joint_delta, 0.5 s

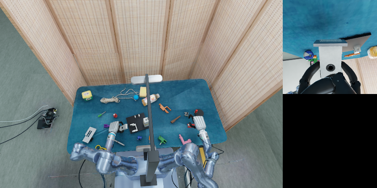R joints -37 -114 91 -92 -27 -42 -106, 319 -365 193, 36 71 -60, 85 0 52, 29, tips -31 99 112, -51 120 134, -52 87 95, -55 85 65, -70 83 53. L joints -23 -91 -4 -103 61 73 22, 337 180 76, 10 -80 -59, 99 3 13, 40, tips 23 97 120, 45 125 139, 38 76 82, 48 74 63, 62 70 51. Camera -181 36 1406, 54 -2 -84, -6 -100 -1

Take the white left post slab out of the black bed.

R500500500500500500500505t500500500i500499500 L448521515435423548732460t500500500i500500500
